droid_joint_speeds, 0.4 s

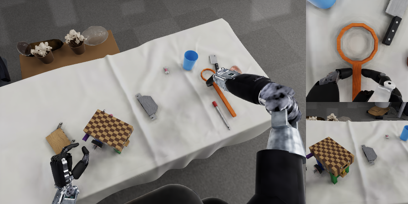R joints -77 -57 111 -52 -120 43 -35, 453 -452 12, 18 0 -98, 0 -100 0, 15, tips 27 23 142, 16 60 140, 2 26 75, -14 30 76, -32 34 79. L joints -6 32 -22 -102 -25 -3 31, 373 151 96, 68 -74 1, 50 48 72, 17, tips -16 28 139, -5 69 135, 6 33 70, 22 35 69, 39 39 69. Camera 125 -7 764, 41 -18 -89, -39 -92 1

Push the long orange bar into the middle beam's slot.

[-0.23, -0.18, 0.18, -0.26, -0.13, 0.01, -0.05, 1.00, 0.000, 0.000, 0.000, 0.000, 0.000, 0.000, 0.000, 0.000, 0.000, 0.000, 0.000, 0.000, 0.000, 0.000, 0.000, 0.00, 0.00, 0.00, 0.00, 0.00, 0.00, 0.00, 0.78, 0.000, 0.000, 0.000, 0.000, 0.000, 0.000, 0.000, 0.000, 0.000, 0.000, 0.000, 0.000, 0.000, 0.000, 0.000]
